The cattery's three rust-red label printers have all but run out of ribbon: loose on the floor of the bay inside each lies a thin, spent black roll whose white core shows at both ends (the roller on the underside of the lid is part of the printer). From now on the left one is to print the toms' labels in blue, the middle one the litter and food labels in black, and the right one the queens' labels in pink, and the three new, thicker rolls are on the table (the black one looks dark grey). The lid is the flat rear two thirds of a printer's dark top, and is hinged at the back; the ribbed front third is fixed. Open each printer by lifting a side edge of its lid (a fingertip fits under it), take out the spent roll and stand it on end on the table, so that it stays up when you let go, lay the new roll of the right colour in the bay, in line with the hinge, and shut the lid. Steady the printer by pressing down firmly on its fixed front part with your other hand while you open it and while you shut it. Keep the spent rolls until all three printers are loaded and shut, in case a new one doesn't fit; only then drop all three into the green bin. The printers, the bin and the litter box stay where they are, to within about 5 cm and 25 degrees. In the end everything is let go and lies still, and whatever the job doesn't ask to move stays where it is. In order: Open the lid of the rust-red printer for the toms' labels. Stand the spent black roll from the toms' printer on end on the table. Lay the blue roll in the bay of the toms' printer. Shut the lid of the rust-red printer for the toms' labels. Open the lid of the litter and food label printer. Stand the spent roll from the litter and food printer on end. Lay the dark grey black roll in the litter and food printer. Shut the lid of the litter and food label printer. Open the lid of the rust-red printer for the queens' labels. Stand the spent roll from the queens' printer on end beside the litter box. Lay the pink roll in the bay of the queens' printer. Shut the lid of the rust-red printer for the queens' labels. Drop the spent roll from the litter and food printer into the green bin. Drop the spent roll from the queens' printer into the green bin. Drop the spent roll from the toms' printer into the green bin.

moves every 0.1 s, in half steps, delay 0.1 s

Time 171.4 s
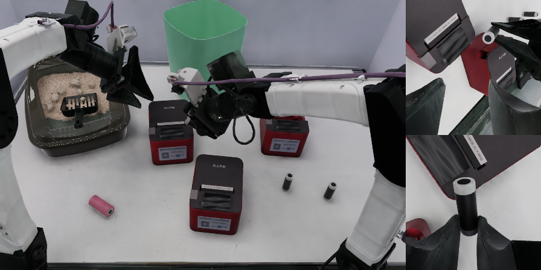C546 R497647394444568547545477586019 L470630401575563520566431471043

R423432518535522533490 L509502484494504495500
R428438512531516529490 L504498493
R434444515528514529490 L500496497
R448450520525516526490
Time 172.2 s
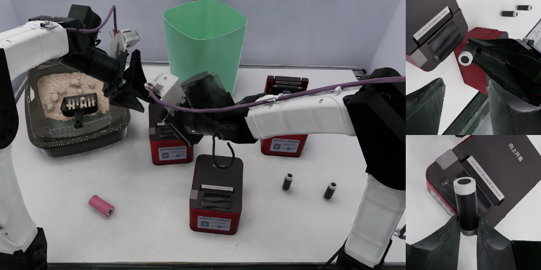C546 R484646393444556561557472577019 L472631398577561517563428472043

R464448518519508521490
R465448517519508521490
R464452513518508519490
R466452512518506519490
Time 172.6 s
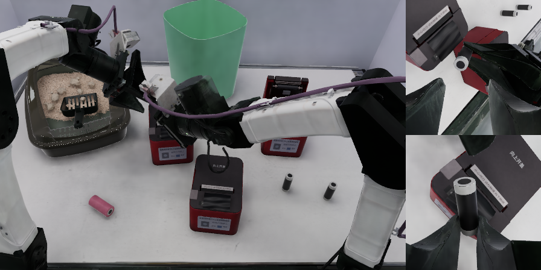C546 R482646393444553564559471575019 L472631398577561516563428472043

R472452515515504519490
R478450518513504518490
R481450518513504518490
R481450518513504515490
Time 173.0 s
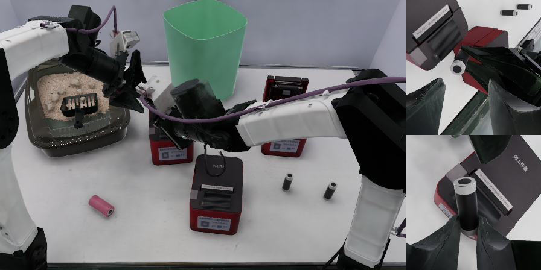C546 R480646392444551565560471574019 L472631398577561516563428472043

R481450518513504515490
R482454516512502514490
R483458512510500512490
R485464508509500511490
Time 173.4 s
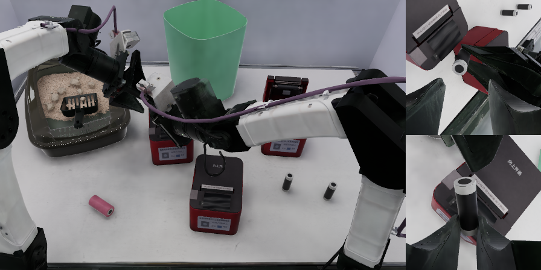C546 R479644393444548568562470573019 L472631398577561516563428472043

R489470506506500508490
R492476503504500504490
R494482503
R499488501
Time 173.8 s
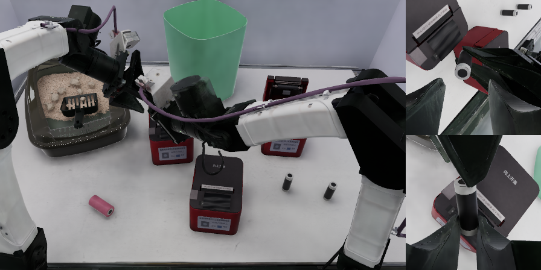C546 R478641394443544569563470572019 L472631398577561516563428472043

R501496499
R503502497
R503502497
R503502497
R504502498
R504502498
R504502498
R504502498
R504502498
R504502498
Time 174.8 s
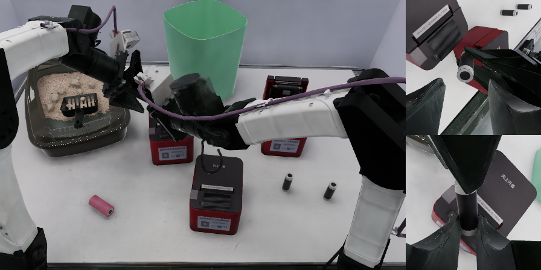C546 R477640394442543569563470571019 L472631398577561516563428472043

hold
R501504499
R501504499
R501504499
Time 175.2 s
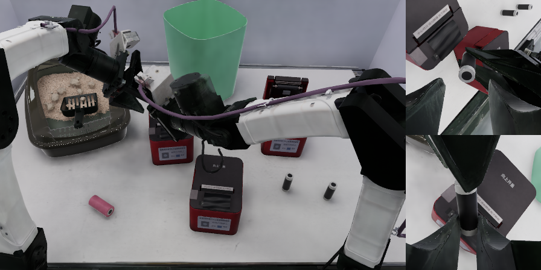C546 R477640394442544569563470571019 L472631398577562516563428472043

L508508494
L515516490
L515518490
L518524484
L518528484
L516530485
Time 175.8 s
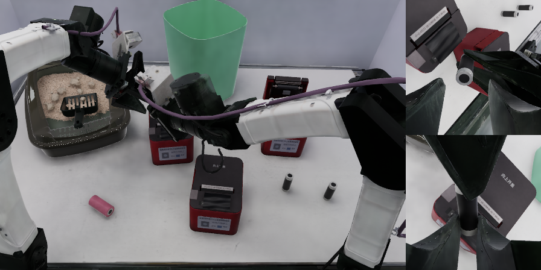C546 R477640394442544569563470571019 L473631398577561517563429470043

L516528485
L515526487
L515526487
L517526488
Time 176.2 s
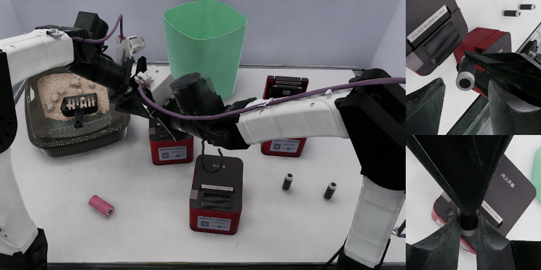C546 R477640394442544569563470571019 L475634396577561517563429471043

L514522488
L512518490
L507516490
L504514490
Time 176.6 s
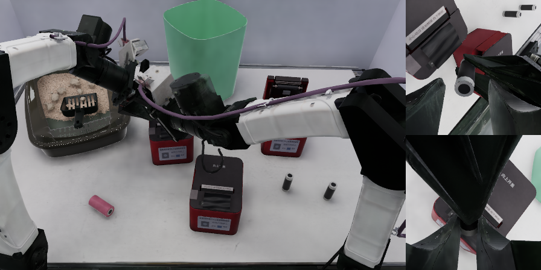C546 R477640394442544569563470571019 L477635396577561517563429470043

L504516490
L504516490
L504514490
L503506494
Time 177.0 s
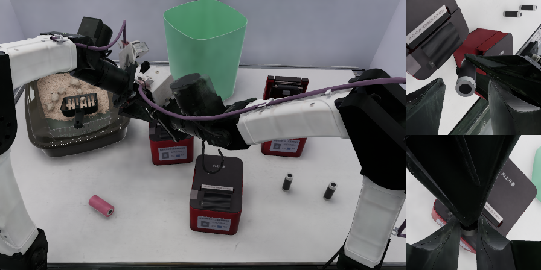C546 R477640394443544569563470572019 L477636395577561517564428472043

hold
hold
hold
hold
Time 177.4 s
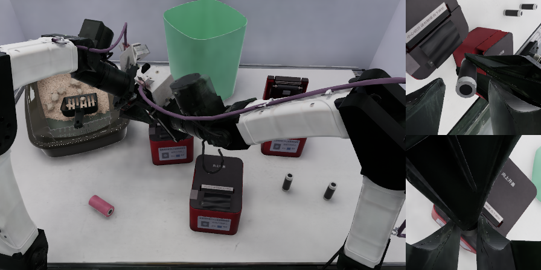C546 R477640394442544569563470572019 L477637395577562517564428472043

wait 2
L500500500501500501460
L500500500501500501460
L500500500500500500470
L499504501501500501483
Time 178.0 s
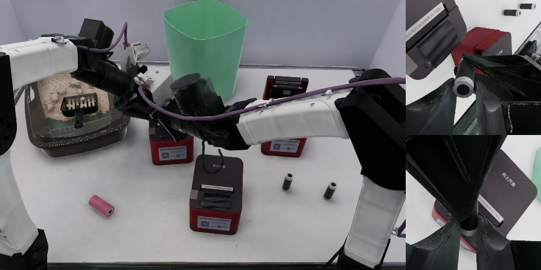C546 R477640394442544569563470572019 L477636395577561516563428472017

L499504501501500501483
L499504501501500501483
R500500503500500500524 L499504501
R500500503500500500524 L499504501
R500500503500500500523 L499504501
hold
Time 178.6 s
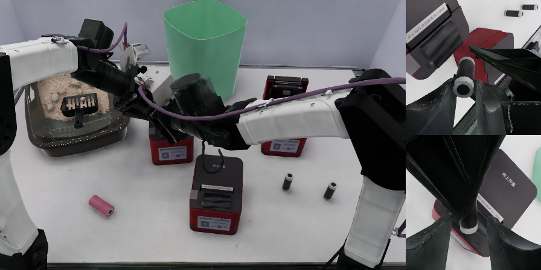C546 R477640394442544569563470572040 L477637395576562517564429472017

hold
L501496499
L501496499
L490486502
L478474506
R511502488 L450478500499494507490
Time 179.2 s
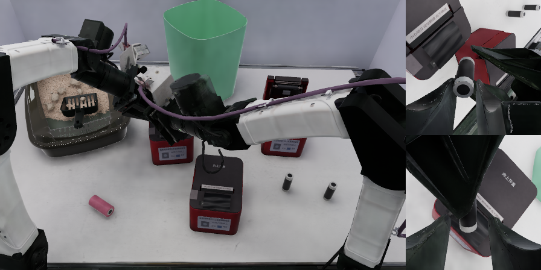C546 R477640394442544569563470572042 L477638395576562517565429471017

R523502478 L426482494500490514490
R525504479 L438486494500490511490
R517500473497500500500 L430498484502488518490
R504502466494500500500 L426516477499486521490
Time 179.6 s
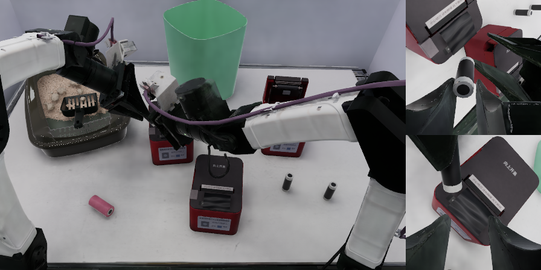C546 R481641392443545569563470572042 L469635395573565521568432472017

R501512455491500497500 L411532469497482527490
R483528445481500494500 L398538468497478530490
R467538445474500487500 L397538470497478533490
R451544447468502484500 L400536470498478534490
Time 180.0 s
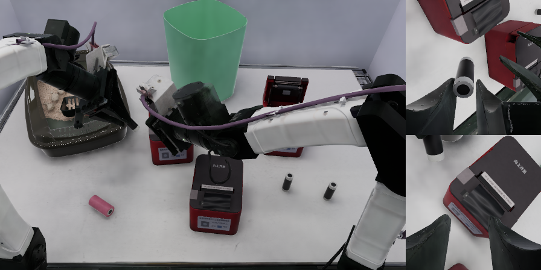C546 R479641386442547566561472574042 L457638391564572528577441477017

R459534467476504488500 L427528478498484526490
R462548465473506485507 L426530477497484524490
R465556459468506481507 L418532476495484526490
R446554452467504480505 L404538471497480530490
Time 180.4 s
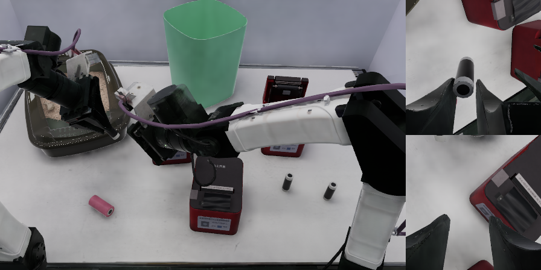C546 R471644380443556560559478577046 L447641388552578534585451482017

R459544459474504484500 L424528476497484524490
R466550454473504483500 L426526474497484524490
R469554454470504480500 L421528476498484526490
R450552451467504480500 L406536469497480530490
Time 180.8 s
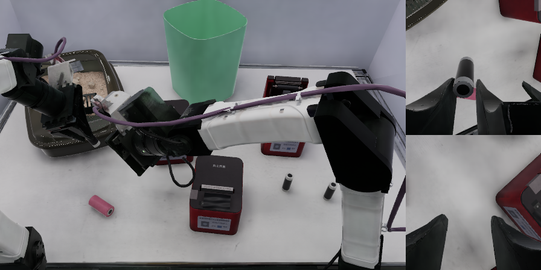C546 R463648374445564554558482580048 L437644386542582539591459488017

R463548457473504483500 L426528477497484524490
R468552449471502481506 L424526481498484526490
R470552447468502478506 L420526483500484527490
R456550448467502480505 L403534475500480530490
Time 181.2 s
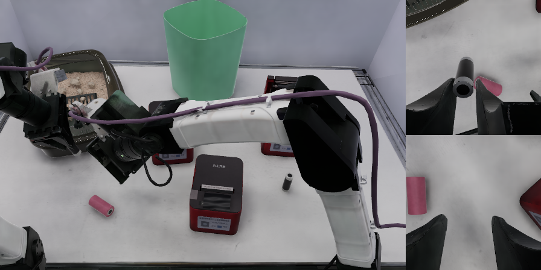C546 R454652369450573546558488581051 L425648381528586542595471496017

R470546453473500483500 L423524480499484524490
R486550451473500483500 L422524484501484525490
R491548454474500481500 L419524484501484525490
R476540458474500484500 L403530478501480528490
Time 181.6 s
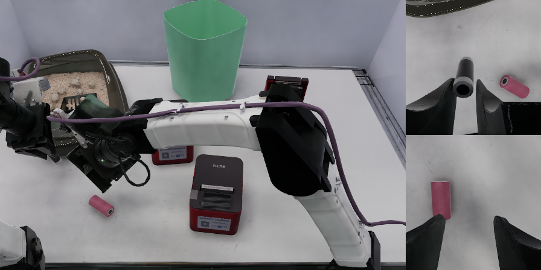C546 R447655364454580539557493582054 L415651378516588544598481503017

R476540458475500485500 L397536475501478531490
R486544457475500482500 L399542477503480532490
R502540463481500482500 L422534484502486527490
R509532473485502486500 L443540493501490520490
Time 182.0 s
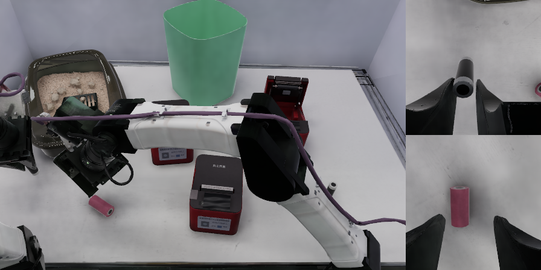C546 R441657361456584532557498582054 L402657373501589545599493513017

R515528478490502488500 L461546504500494514490
R514524483490502490500 L473548505502496510490
R511522485491500492500 L477548504499494507490
R508522486491500492500 L480538504499494504490
